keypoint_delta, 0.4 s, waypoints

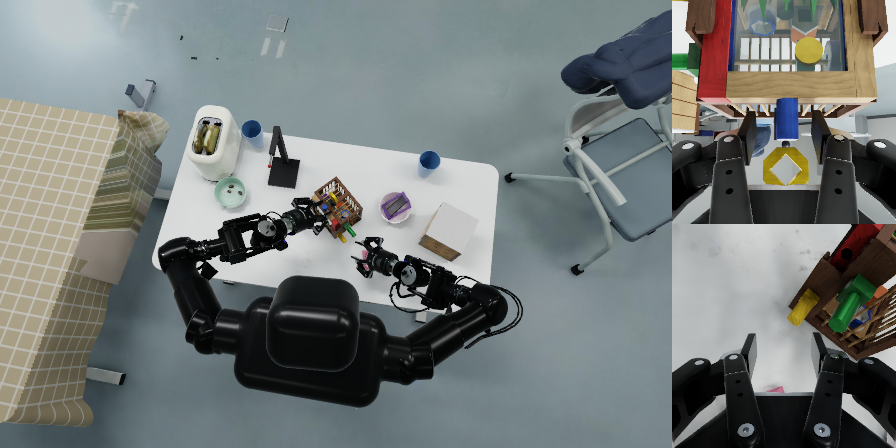R 58 1368 306, -63 64 44, 30 -32 90, 48. L -49 1285 428, 65 57 50, -61 0 79, 45. Camera 1444, -1 96 28, 100 1 0

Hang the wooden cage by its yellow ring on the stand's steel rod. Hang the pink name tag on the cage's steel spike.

R513474525568552450480532450 L499500500496498506502499500
